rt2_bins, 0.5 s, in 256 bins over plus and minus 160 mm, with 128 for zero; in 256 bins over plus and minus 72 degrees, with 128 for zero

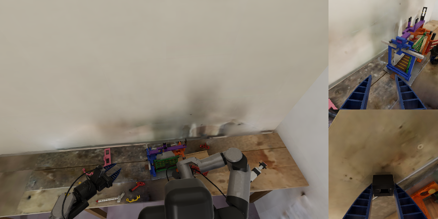R 310 -118 21, 17 -14 -98, 70 72 2, 33. L 329 301 270, 67 -67 -32, -71 -71 0, 40. Camera -65 41 1203, 65 -4 -76, -9 -100 -3

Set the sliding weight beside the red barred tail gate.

0 128 128 126 128 128 128 255 128 128 128 128 128 128 156
